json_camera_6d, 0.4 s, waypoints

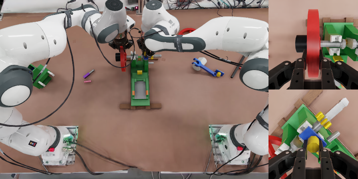R 67 -214 991, -4 40 91, 73 64 -25, 22. L -72 -235 964, 2 28 96, 100 -2 -2, 23. Camera 1042, -3 -33 -94
{"right": {"position": [0.067, -0.214, 0.991], "rotation": [0.684, -0.655, 0.321, 0.728, 0.639, -0.247], "gripper": 0.022}, "left": {"position": [-0.072, -0.235, 0.964], "rotation": [-0.013, -0.961, 0.277, 1.000, -0.019, -0.019], "gripper": 0.023}}

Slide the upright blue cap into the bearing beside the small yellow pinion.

{"right": {"position": [0.067, -0.223, 0.995], "rotation": [0.689, -0.655, 0.312, 0.724, 0.645, -0.244], "gripper": 0.000}, "left": {"position": [-0.072, -0.236, 0.964], "rotation": [-0.014, -0.961, 0.277, 1.000, -0.019, -0.019], "gripper": 0.000}}
